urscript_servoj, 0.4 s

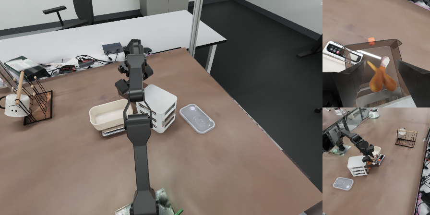R joints -17 136 134 -57 -12 -35, 561 -134 158, 54 6 -84, 33 -93 14, 60. Camera -120 -1 736, 62 -26 -74, -39 -92 0
servoj([-0.2974, 2.3672, 2.3338, -1.0024, -0.2175, -0.6133])
rq_move(77)

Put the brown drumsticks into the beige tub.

servoj([-0.3114, 2.3875, 2.3340, -1.0125, -0.2388, -0.6130])
rq_move(87)
